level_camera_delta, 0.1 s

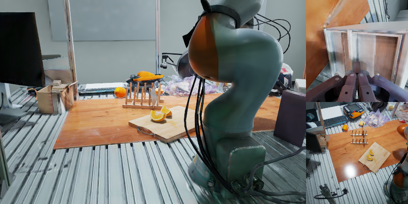R 580 281 985, 66 67 -33, 60 -74 -30, 0. Camera 407, 0 29 96, 100 0 0

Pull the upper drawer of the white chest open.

R504502498500500500501
